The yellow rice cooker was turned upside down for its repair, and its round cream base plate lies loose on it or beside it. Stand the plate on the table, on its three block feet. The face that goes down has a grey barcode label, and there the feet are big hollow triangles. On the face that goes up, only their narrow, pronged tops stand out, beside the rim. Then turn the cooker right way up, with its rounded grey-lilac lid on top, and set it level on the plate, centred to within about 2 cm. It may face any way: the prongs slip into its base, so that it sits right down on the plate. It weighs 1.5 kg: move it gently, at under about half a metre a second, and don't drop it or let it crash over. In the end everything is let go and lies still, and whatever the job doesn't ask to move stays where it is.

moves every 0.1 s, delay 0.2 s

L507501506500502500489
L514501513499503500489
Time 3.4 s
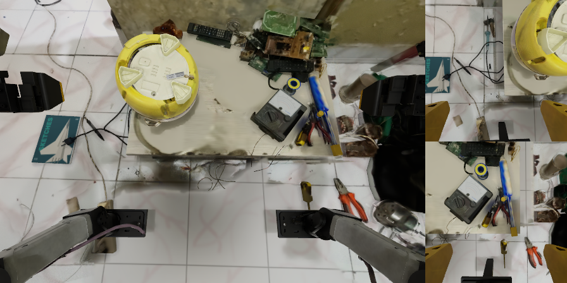C575 R588587296501590543600501497094 L413585302502587549600500497094

L530503528499506501495
L542501541500507501500
L550498550502507503500
L552497552504505504500
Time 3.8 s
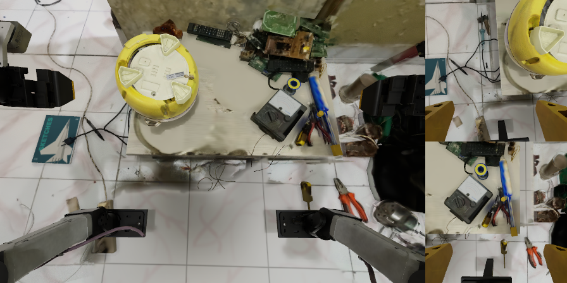C575 R588587296501590543600501497094 L422589309505590544599500488084

L553499553506503505500
L552500552507501505500
L553502550509500505500
L554503550511499505500
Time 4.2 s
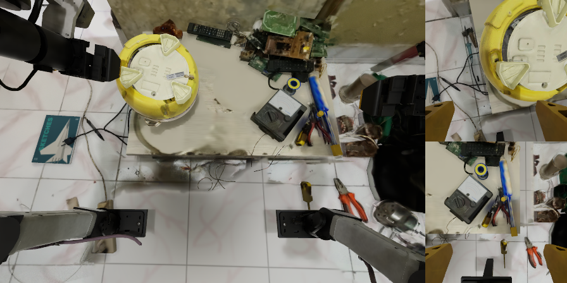C575 R588587296501590543600501497094 L441592325506589544597505477084

L554503546512497505500
L553503544513496504500
L541500535512495503500
L529497526511494501500
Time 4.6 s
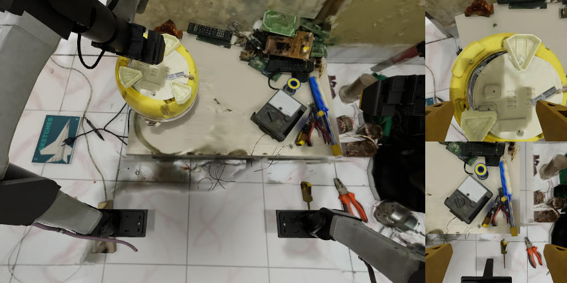C575 R588587296501590543600501497094 L462597340503585552596513475084

L513492516509495500500
L505488510507496499500
L501488507505497499500
L502489506505497499500
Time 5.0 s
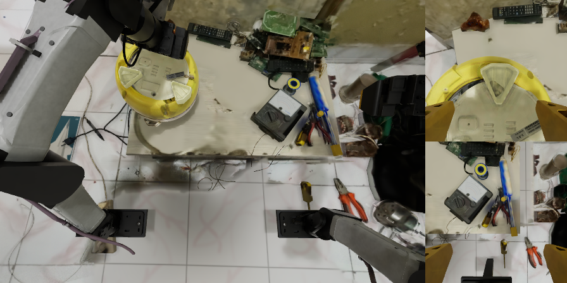C575 R588587296501590543600501497094 L468599345499582557596516478084

L502491506504498499500
L503492505504498499500
L503493504503499499500
L503496502
